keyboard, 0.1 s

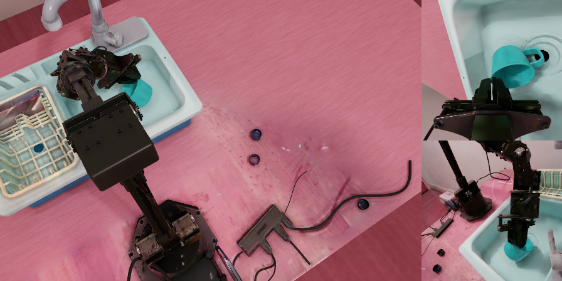R -156 626 431, 43 80 42, -75 58 -32, 2. Camera 723, 0 91 41, 100 0 0

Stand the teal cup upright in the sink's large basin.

> d1 w1 i1 e2 j4 x2
